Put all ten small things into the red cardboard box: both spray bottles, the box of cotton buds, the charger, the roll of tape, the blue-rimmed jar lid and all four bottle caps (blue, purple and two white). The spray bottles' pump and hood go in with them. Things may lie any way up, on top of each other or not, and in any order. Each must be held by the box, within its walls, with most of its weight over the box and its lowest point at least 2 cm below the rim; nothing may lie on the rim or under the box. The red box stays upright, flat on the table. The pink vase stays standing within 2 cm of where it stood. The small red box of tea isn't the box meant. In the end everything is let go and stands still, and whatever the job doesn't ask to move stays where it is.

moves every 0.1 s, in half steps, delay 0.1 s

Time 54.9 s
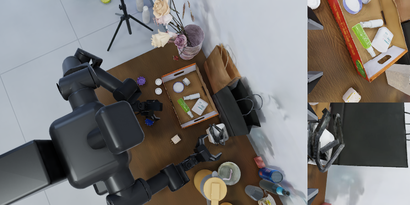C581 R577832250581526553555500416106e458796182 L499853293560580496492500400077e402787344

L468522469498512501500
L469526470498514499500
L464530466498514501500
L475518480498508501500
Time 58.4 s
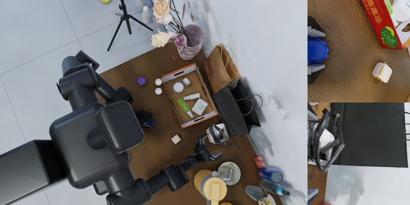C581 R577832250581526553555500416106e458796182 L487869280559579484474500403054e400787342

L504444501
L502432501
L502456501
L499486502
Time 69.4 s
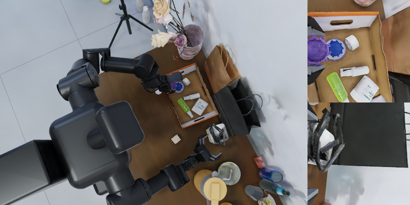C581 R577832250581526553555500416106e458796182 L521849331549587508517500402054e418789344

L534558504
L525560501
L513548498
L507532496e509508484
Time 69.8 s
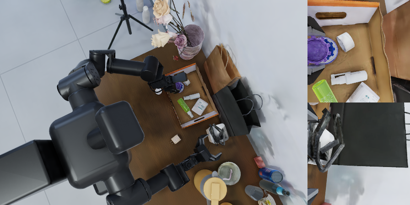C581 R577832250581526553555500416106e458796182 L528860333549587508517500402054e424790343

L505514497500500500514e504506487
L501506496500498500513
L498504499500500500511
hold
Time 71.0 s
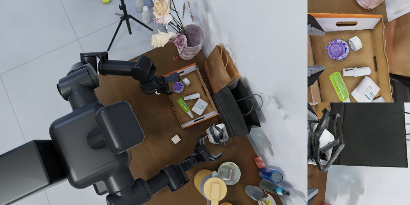C581 R577832250581526553555500416106e458796182 L515847329549587511522500402058e412791341

L434514484500496500500
L441534488500494500500e438492483
L455552490
L473552494
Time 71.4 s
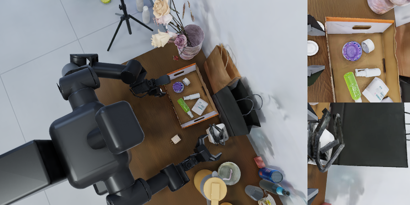C581 R577832250581526553555500416106e458796182 L505849327549586513525500403057e401789339

L484546499
L490526497
L494522498
L498524499
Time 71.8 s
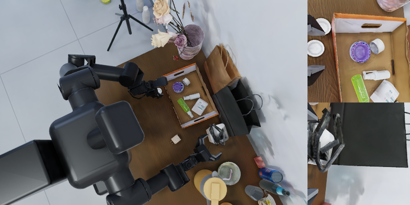C581 R577832250581526553555500416106e458796182 L502857326549586513526500403057e398789338

L496524501
L496518499
L498516499
L498516499
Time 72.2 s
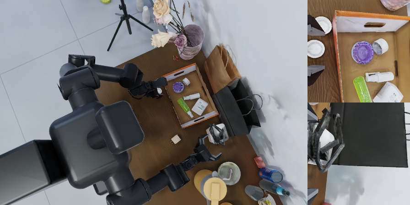C581 R577832250581526553555500416106e458796182 L501861327549586513526500403057e398789338

L498514499
L498514499
L500512500
L501506498
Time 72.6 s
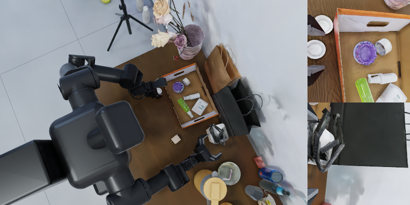C581 R577832250581526553555500416106e458796182 L501863327549586513526500403057e398789337

hold
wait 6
L500516500
L502532501
L499530498
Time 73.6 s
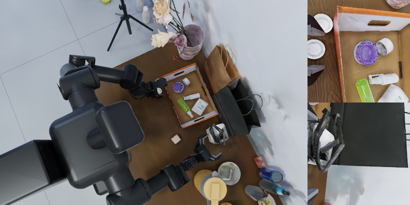C581 R577832250581526553555500416106e458796182 L501866327549586513526500403057e399789337

L499520498
L501510498500500500460
L500504500499500502460
L500500500500500500460
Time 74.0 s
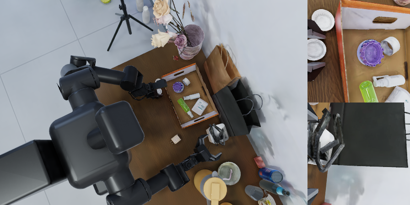C581 R577832250581526553555500416106e458796182 L501870326548587513526500403043e400790336

L499500502500498500461
L500500500500500500461
L498500499500500500461
L498484501
L498468501
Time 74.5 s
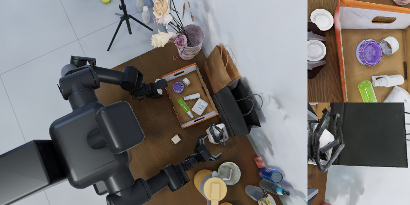C581 R577832250581526553555500416106e458796182 L501869326548587513526500403040e400790336

L501444502
L502432501
L503454503
L503484503
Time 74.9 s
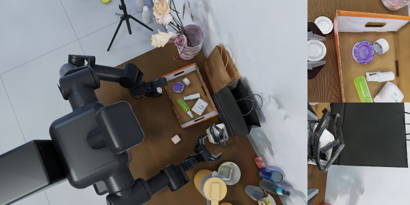C581 R577832250581526553555500416106e458796182 L501859326548587513526500403040e398789337

hold
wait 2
L500474485
L502446471
L524440463
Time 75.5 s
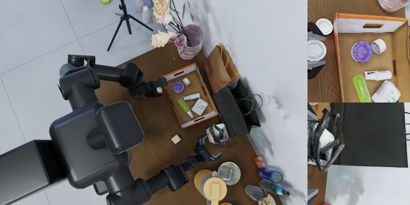C581 R577832250581526553555500416106e458796182 L501855325548587513526501403040e399789337

L540446464
L560456468
L569466473
L572480476
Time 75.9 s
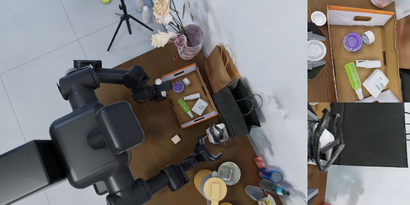C581 R577832250581526553555500416106e458796182 L508846318548587513526501403040e406794332

L576488477
L577494480
L577496482
L576498483
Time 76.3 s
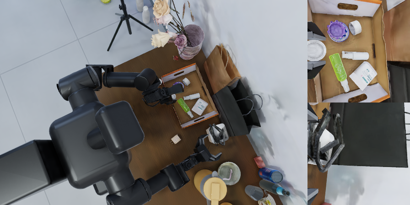C581 R577832250581526553555500416106e458796182 L522844314548587513526500403040e421797327

L577498482
L575500481e574490504
L575502481e572486509
L574510485
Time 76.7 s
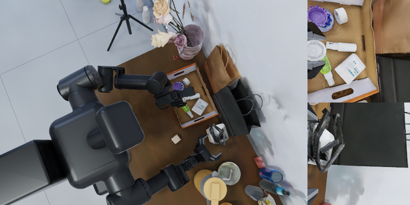C581 R577832250581526553555500416106e458796182 L536846310548587513526500404040e435797325

L574512483
L569520479
L567524481e566476501
L558532482e561474506
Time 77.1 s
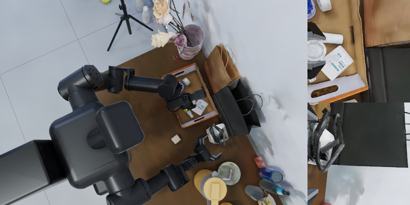C581 R577832250581526553555500416106e458796182 L550850307548587513526499404040e447794324

L553536489
L536530492
L524520491
L511510497500500500514
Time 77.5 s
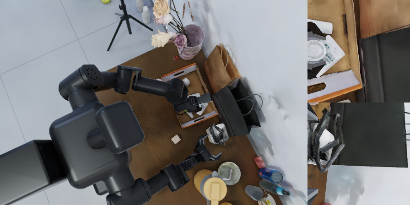C581 R577832250581526553555500416106e458796182 L558857304548587513526500403040e456790324

L505502497500500500513e513488519
L504500499500500500511e511486524
L503500509
L483490509
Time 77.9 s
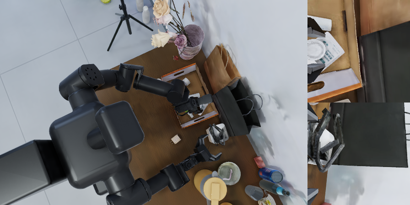C581 R577832250581526553555500416106e458796182 L559858303548587512526499403051e458788325

L459484511
L443486514499506498500
L437486516499510496500e438504559
L433486519501512496500e437498562
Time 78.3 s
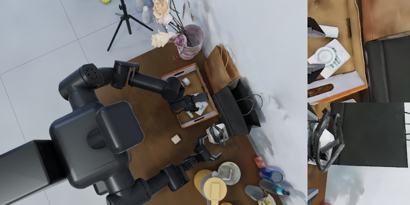C581 R577832250581526553555500416106e458796182 L552854306550586511524499403051e450790331

L435488522503514497500
L434488524501514498500
L434490526499514498500
L436490531499512496500
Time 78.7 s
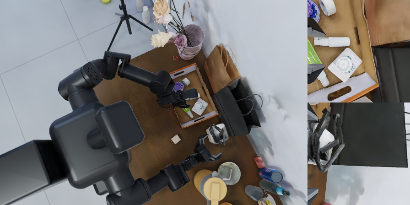C581 R577832250581526553555500416106e458796182 L539850310554584507514499401051e438789342

L438490533501512496500
L439490536501514496513
L442490539501514496513
L441490543501512496509
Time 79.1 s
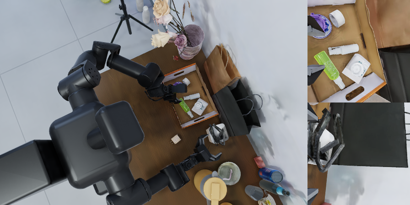C581 R577832250581526553555500416106e458796182 L528848317558582502504499400059e425783353

L444492541499512496500
L444494546501512498500
L444494548501510498500e441452534
L448494549501508498500e443452529
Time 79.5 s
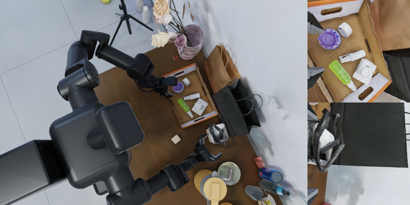C581 R577832250581526553555500416106e458796182 L518845326561579496494500400064e414774362

L444500548
L446508548
L448516549
L452534542
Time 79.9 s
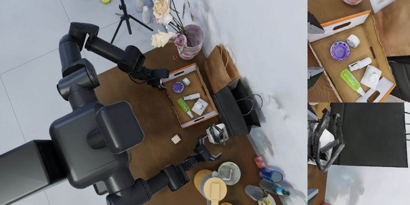C581 R577832250581526553555500416106e458796182 L509844335562578495491500400064e404765366

L457548539
L466556523
L476554511
L484546504
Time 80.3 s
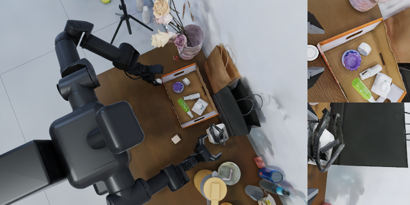C581 R577832250581526553555500416106e458796182 L503852342562579495491501400064e400762367

L489528501
L492524500
L496524499
L495524496
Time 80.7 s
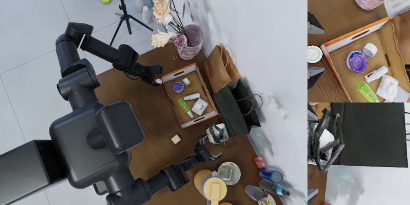C581 R577832250581526553555500416106e458796182 L501858343561579495491501400064e400765366

L495520496
L497518497
L497518497
L497516497
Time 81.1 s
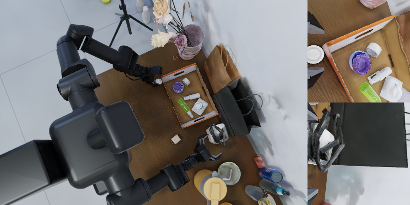C581 R577832250581526553555500416106e458796182 L501861343561579495491501400064e401767364

L496514499
L496512499
L497506497
L497504497
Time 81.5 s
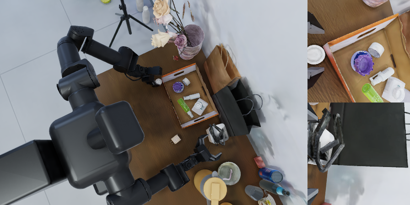C581 R577832250581526553555500416106e458796182 L501864343561579495492501400064e401768364

L497502497
L497502497
L497502497
hold
hold
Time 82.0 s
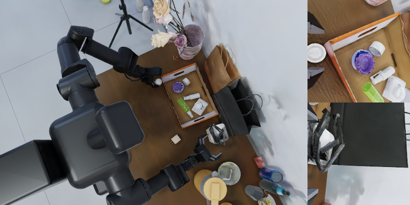C581 R577832250581526553555500416106e458796182 L500864343561579495492500400064e401768363

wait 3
L502514501
L502528501
L501528496
L501520496
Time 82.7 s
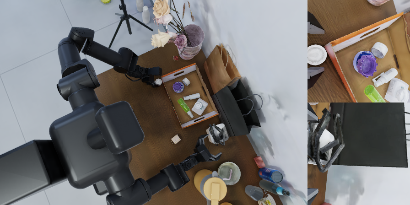C581 R577832250581526553555500416106e458796182 L501867343561579495492500400064e402769363

L501508498498502499460
L501502498498502499460
L502500499501500498460
L501500498500500500461
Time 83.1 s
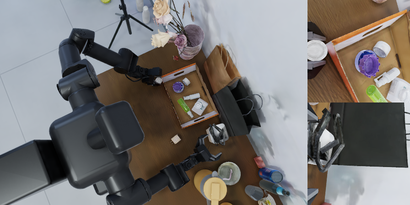C581 R577832250581526553555500416106e458796182 L501869343561579494491500400039e402771362

L501500498500500500461
L499500498500500500461
L497482497
L495464496
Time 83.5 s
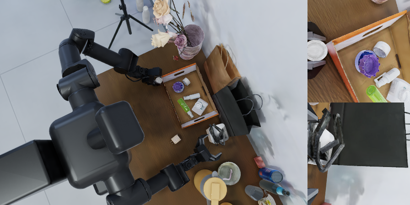C581 R577832250581526553555500416106e458796182 L501868343561579494492500400039e402770362

L487440496
L475428492
L481454494
L490488499
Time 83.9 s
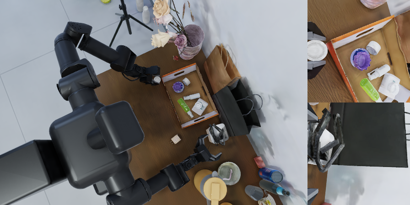C581 R577832250581526553555500416106e458796182 L498857342562579495492500400039e399763366

L496502499
hold
hold
L502486480500488500490
L504472459500478500490
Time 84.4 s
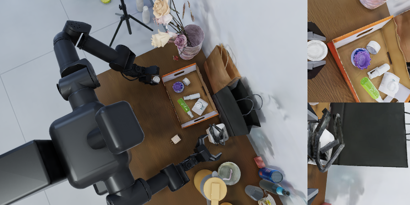C581 R577832250581526553555500416106e459796182 L497856342561579496494500400039e398762366

Re520494468 L512462441498472499490
Re527492460 L516460442498468499490
R497502503 L531462445497466497490
R499500504 L542466452497466497490
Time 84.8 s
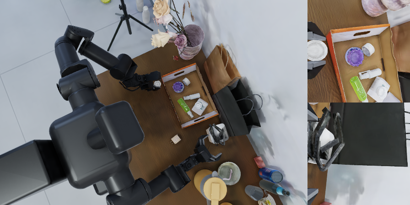C581 R577832250581526553555500416106e461795178 L500849333560579511516501401039e399768362

Re521492471 L557474471496464499490
Re528490464 L571480488499464498490
L575490508499464496490
L573498516499464498490
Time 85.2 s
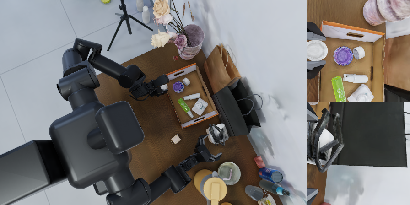C581 R577832251581526553555500416106e463795175 L510845329555579526542501409039e406782352

L569504527499464498490e556552440
Re518492476 L571504528499468498490e558544440
Re520492477 L567508529498478499490
L569506527499488498490
